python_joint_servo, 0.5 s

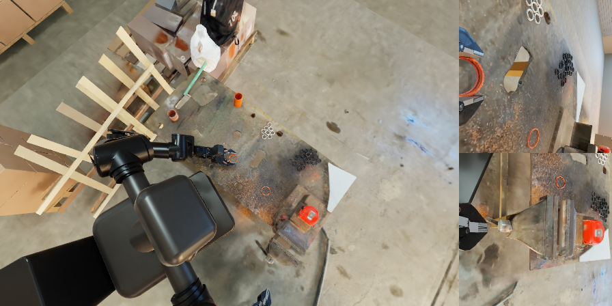R joints 110 -24 -66 -149 -51 16 21, 127 -414 235, 56 19 -80, 32 -95 0, 0. L joints 29 33 -19 -116 14 16 -7, 325 129 46, 70 -51 -49, -58 -81 1, 47. Camera 205 -24 1034, 12 19 -98, 85 -52 0
right.servo_j([1.926, -0.416, -1.160, -2.607, -0.898, 0.280, 0.361])
right.gripper.move(0.000)
left.servo_j([0.514, 0.583, -0.324, -2.033, 0.252, 0.272, -0.116])
left.gripper.move(0.047)

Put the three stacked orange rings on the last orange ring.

left.servo_j([0.178, 0.540, -0.689, -1.908, 0.384, 0.272, 0.027])
left.gripper.move(0.004)
